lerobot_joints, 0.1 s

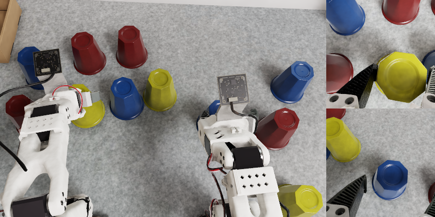R joints -10 -57 59 47 -88, 188 -103 101, 67 8 -74, 11 -99 -1, 73. L joints -18 -19 44 29 -87, 231 154 68, 56 11 -82, 20 -98 0, 56. Camera -7 -4 559, 41 -1 -91, 1 -100 2
{"right_j1.pos": -10.2, "right_j2.pos": -56.6, "right_j3.pos": 58.9, "right_j4.pos": 47.1, "right_j5.pos": -87.5, "right_grip.pos": 66, "left_j1.pos": -18.0, "left_j2.pos": -18.5, "left_j3.pos": 44.1, "left_j4.pos": 28.9, "left_j5.pos": -87.0, "left_grip.pos": 50}

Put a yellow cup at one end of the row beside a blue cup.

{"right_j1.pos": -9.7, "right_j2.pos": -56.5, "right_j3.pos": 59.8, "right_j4.pos": 46.5, "right_j5.pos": -87.5, "right_grip.pos": 66, "left_j1.pos": -18.0, "left_j2.pos": -18.9, "left_j3.pos": 44.9, "left_j4.pos": 29.0, "left_j5.pos": -86.8, "left_grip.pos": 15}
